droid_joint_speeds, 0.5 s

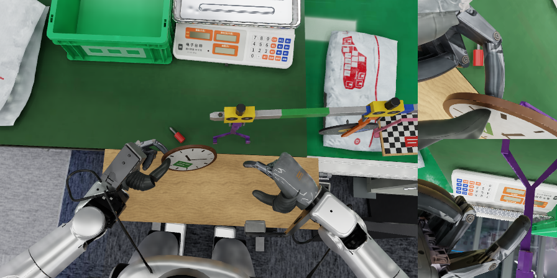R joints -7 -33 42 -101 61 -11 -15, 285 -114 155, 30 55 -78, 74 38 55, 65, tips 76 115 123, 70 162 133, 26 100 80, 22 99 84, 8 124 87. L joints -3 16 -43 -94 10 17 1, 315 74 162, 23 -95 -23, -93 -28 23, 5, tips 35 -140 96, 21 -129 141, -11 -109 87, -17 -112 85, -26 -133 88. Camera 209 -22 908, 20 2 -98, 9 -100 0

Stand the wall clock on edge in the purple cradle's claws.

[0.04, -0.03, 0.05, 0.02, 0.25, -0.15, 0.00, 0.33, 0.000, 0.000, 0.000, 0.000, 0.000, 0.000, 0.000, 0.000, 0.000, 0.000, 0.000, 0.000, 0.000, 0.000, 0.000, -0.24, -0.25, -0.21, 0.33, -0.47, 0.14, -0.13, 1.00, 0.000, 0.000, 0.000, 0.000, 0.000, 0.000, 0.000, 0.000, 0.000, 0.000, 0.000, 0.000, 0.000, 0.000, 0.000]
